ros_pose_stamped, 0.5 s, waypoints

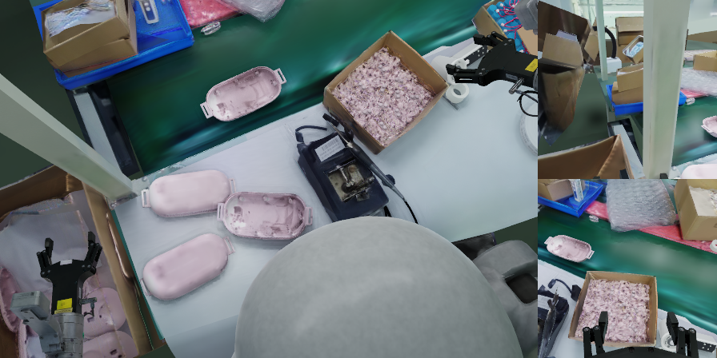R 359 -438 276, 73 31 -61, 39 -92 1, 69. L 361 336 158, 92 -26 -28, -27 -96 0, 69. Camera 123 47 1084, 21 -9 -97, -41 -91 0
right_pose: {position: {x: 0.3593, y: -0.4379, z: 0.2758}, orientation: {x: -0.877, y: -0.183, z: -0.436, w: 0.084}}
right_gripper: {position: 0.0694}
left_pose: {position: {x: 0.3608, y: 0.3363, z: 0.1582}, orientation: {x: 0.794, y: -0.107, z: 0.594, w: 0.082}}
left_gripper: {position: 0.0694}

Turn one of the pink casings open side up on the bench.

right_pose: {position: {x: 0.3567, y: -0.3799, z: 0.2680}, orientation: {x: -0.858, y: -0.255, z: -0.415, w: 0.164}}
right_gripper: {position: 0.0524}
